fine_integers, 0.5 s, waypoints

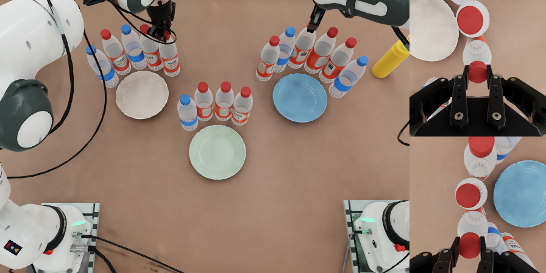R 616 -306 219, -1 -1 -100, -92 40 1, 32. L 592 175 218, 0 0 -100, 89 -46 0, 30. Camera -32 37 1048, 31 1 -95, -1 -100 -2
61605,-30639,21925,17122,-26201,19,3174,59228,17459,21810,-26846,-16307,3,3012

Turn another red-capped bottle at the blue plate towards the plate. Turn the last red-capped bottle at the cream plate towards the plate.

61542,-30462,23532,25999,-17585,4,16,58979,17574,23423,-30326,-8232,-35,0
